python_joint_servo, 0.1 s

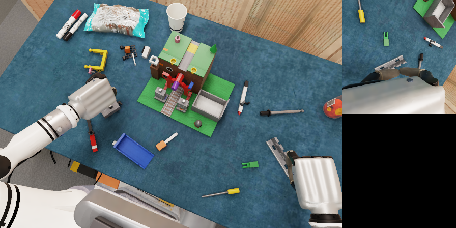R joints 31 -76 -37 -94 -82 112 -26, 291 -302 186, 32 19 -93, 80 48 37, 0, tips -4 84 121, -1 110 126, -9 86 77, -27 86 72, -46 90 69. L joints -19 -79 6 -122 76 75 111, 293 256 141, 43 47 -77, 75 -66 1, 26, tips -2 71 134, 0 121 141, 10 86 85, 28 87 81, 46 93 78. Camera 132 -46 767, 28 11 -95, 39 -92 0
right.servo_j([0.544, -1.331, -0.651, -1.638, -1.434, 1.959, -0.449])
right.gripper.move(0.000)
right.move_thumb(-0.004, 0.084, 0.121)
right.move_index(-0.001, 0.110, 0.126)
right.move_middle(-0.009, 0.086, 0.077)
right.move_ring(-0.027, 0.086, 0.072)
right.move_little(-0.046, 0.090, 0.069)
left.servo_j([-0.328, -1.374, 0.109, -2.131, 1.333, 1.303, 1.935])
left.gripper.move(0.026)
left.move_thumb(-0.002, 0.071, 0.134)
left.move_index(0.000, 0.121, 0.141)
left.move_middle(0.010, 0.086, 0.085)
left.move_ring(0.028, 0.087, 0.081)
left.move_little(0.046, 0.093, 0.078)

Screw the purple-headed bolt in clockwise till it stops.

left.servo_j([-0.324, -1.400, 0.112, -2.091, 1.340, 1.301, 1.919])
left.gripper.move(0.025)
left.move_index(0.000, 0.120, 0.141)
